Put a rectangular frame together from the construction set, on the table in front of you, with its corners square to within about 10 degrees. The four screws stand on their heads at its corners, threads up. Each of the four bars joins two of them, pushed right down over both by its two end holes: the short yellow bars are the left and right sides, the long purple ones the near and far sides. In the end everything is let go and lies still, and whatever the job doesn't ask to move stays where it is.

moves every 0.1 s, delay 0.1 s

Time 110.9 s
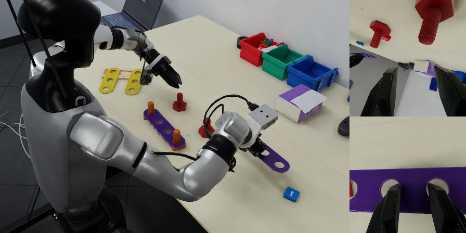C539 R554659417554573541553508416030e508629364 L503655483569562463524529593041e439609471

L502495506500497498500
L501495505500498498500
L502495506500497498500
L502493505493494496531
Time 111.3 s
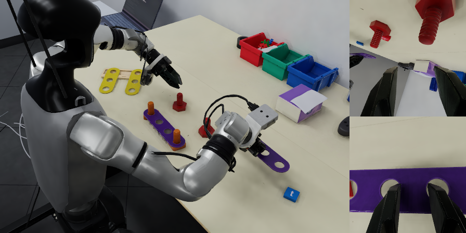C539 R554659417554573541553508416030e508629364 L503655483569562463524529593041e439609471

L503491504486490494531
L504488505481487492519
L504485506480485491500
L504484507480485490500
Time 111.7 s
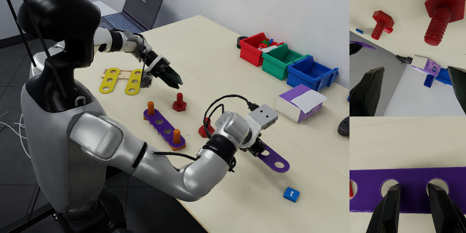C539 R554659417554573541553508416030e508629364 L503654482576551460516544588072e437611472

L504484507481484490500
L504484507481484489500
L503483509482484489500
L503483510482484488500
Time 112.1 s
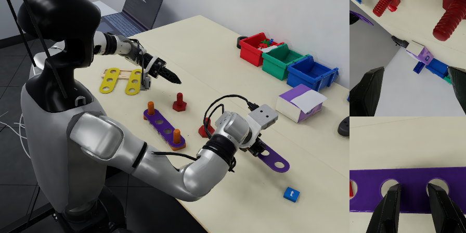C539 R554659417554573541553508416030e508629364 L503652483585538464507559580072e433613473

L503481511483484488500
L502481513483483487500
L501481514484482487500
L500481516484482486500
